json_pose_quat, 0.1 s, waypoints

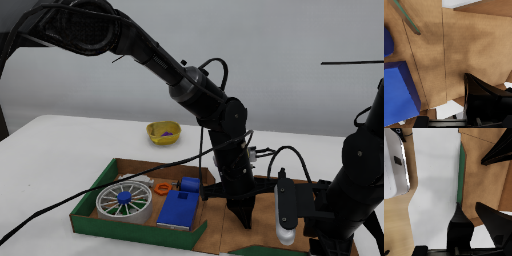R 229 -190 40, 29 14 -95, 96 4 29, 37. L 292 -86 16, -2 -28 -96, -1 -96 28, 0. Camera -167 -73 435, 88 18 -45, 20 -98 0
{"right": {"position": [0.229, -0.190, 0.040], "rotation": [0.056, 0.678, 0.717, 0.152], "gripper": 0.037}, "left": {"position": [0.292, -0.086, 0.016], "rotation": [0.139, 0.990, -0.006, -0.009], "gripper": 0.000}}

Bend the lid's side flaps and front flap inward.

{"right": {"position": [0.255, -0.190, 0.038], "rotation": [-0.039, 0.700, 0.713, 0.026], "gripper": 0.030}, "left": {"position": [0.285, -0.075, -0.003], "rotation": [0.120, 0.993, -0.006, -0.021]}}
